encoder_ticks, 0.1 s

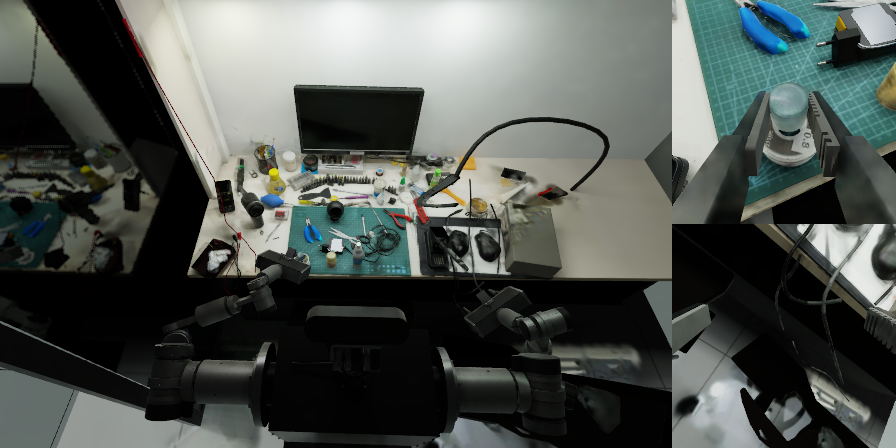R joints 114 -60 -73 -141 44 130 -19, 312 -398 131, 57 0 -82, 49 -80 34, 92. L joints -110 -67 157 -121 9 76 -52, 495 185 68, 68 -27 -68, -37 -93 0, 22. Camera -147 21 1200, 57 3 -82, 3 -100 -1
3346,1370,1215,444,2543,3523,1837,92,796,1281,3837,675,2150,2914,1457,22

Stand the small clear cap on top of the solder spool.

3346,1370,1215,444,2543,3523,1837,92,823,1260,3815,678,2167,2918,1477,0
